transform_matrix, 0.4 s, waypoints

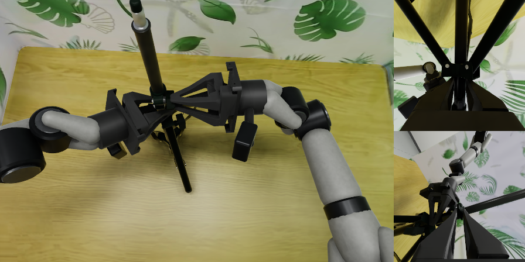R 402 -87 290, -9 99 5, 37 -1 93, 13. L 421 -55 217, 51 -75 -42, 83 56 0, 22. Camera 227 -123 696, 30 1 -95, 2 -100 -1
right matrix: -0.923 0.374 -0.090 0.402 -0.102 -0.013 0.995 -0.087 0.371 0.927 0.050 0.290; gripper: 0.013
left matrix: -0.234 0.830 0.507 0.421 0.346 0.558 -0.754 -0.055 -0.909 -0.001 -0.418 0.217; gripper: 0.022

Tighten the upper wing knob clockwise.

right matrix: -0.358 0.930 -0.083 0.402 -0.071 0.062 0.996 -0.090 0.931 0.362 0.044 0.290; gripper: 0.000
left matrix: -0.230 0.833 0.503 0.421 0.339 0.553 -0.761 -0.057 -0.912 -0.005 -0.410 0.219; gripper: 0.000
